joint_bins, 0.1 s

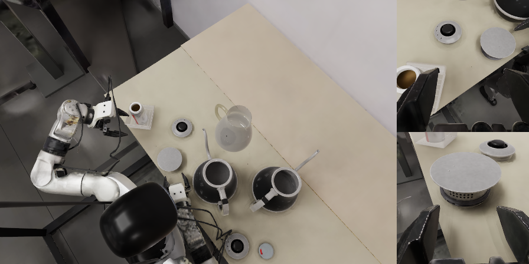R joints -25 -28 71 -25 25 17 -12, 143 115 32, 33 89 -32, 94 -35 -1, 55. L joints 64 50 82 -16 -49 26 -80, 105 319 183, 63 -42 -66, -55 -83 0, 61. Camera 102 -88 996, 21 29 -94, 81 -59 0

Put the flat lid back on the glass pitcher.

128 128 128 128 128 128 128 172 126 140 122 126 127 124 131 184
